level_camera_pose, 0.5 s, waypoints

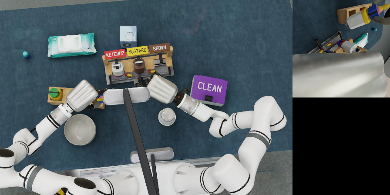R -4 1335 305, -59 77 22, -75 -63 19, 66, tips -21 85 131, -32 145 146, -32 81 87, -42 81 67, -56 83 54. L -166 1354 252, 63 78 2, 60 -50 63, 35, tips -3 93 122, 13 128 146, 18 80 84, 35 78 77, 50 82 63. Camera 1569, 0 98 19, 100 0 0
R499834326441577522425437519066t500500500i500500500m500500500r500500500l500500500 L459838313563578502560450563035t500500500i500500500m500500500r500500500l500500500

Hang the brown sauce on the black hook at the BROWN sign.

R497844333467574559408461497064 L446841321527591468576500565000t500500501
